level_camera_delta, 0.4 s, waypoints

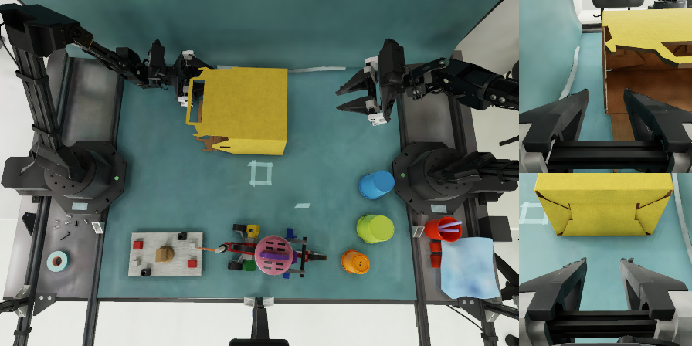R 206 635 323, -82 58 2, 2 1 100, 33. L -129 722 429, 100 -1 -4, -4 2 -100, 35. Camera 784, 0 98 21, 100 0 0

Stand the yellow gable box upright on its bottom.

R500497503500502499501 L561502500499499501499
